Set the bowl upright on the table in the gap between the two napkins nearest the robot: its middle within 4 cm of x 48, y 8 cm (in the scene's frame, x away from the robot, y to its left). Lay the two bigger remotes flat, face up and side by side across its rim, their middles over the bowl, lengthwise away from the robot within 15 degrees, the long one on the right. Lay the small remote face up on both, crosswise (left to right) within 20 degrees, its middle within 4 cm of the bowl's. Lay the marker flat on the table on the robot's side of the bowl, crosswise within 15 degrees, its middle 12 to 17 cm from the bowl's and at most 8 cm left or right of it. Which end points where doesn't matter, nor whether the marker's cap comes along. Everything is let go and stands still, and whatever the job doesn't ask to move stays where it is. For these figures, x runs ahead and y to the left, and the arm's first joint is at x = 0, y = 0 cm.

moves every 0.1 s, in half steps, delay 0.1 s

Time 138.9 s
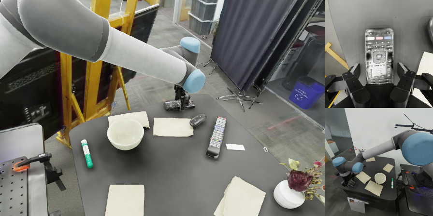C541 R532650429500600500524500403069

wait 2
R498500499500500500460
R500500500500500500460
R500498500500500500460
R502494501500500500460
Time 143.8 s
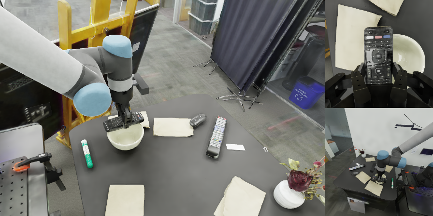C541 R475633380500600501545500411048

R498506499
hold
hold
hold
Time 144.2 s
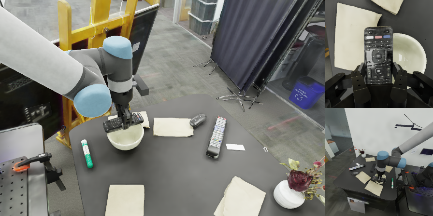C541 R475634380500600500545500411048

hold
R499500502500500500514
R499500502500500500512
R499486502500500500512
R499472502498500499505
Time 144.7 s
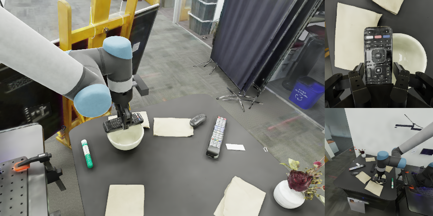C541 R474634380500600500545500411058

R516444502498498499500
R533426503500496500500
R578434505501488498500
R610458505501482498500
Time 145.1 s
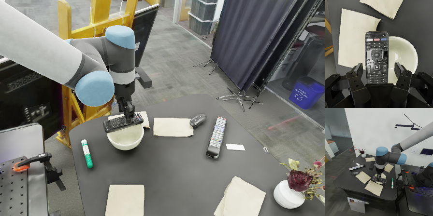C541 R478625380499600500547500412060

R640488506501474498500
R646502505500472500500
R649510505500466500500
R649510505500464500500
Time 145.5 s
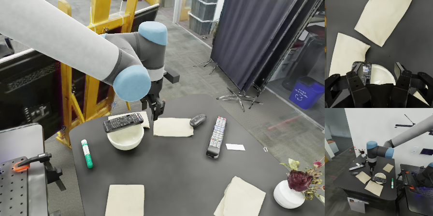C541 R501623381500600500560500420060

R649510505500462500500
R649512505500462500500
R649512505500462500500
R650512503500462500500
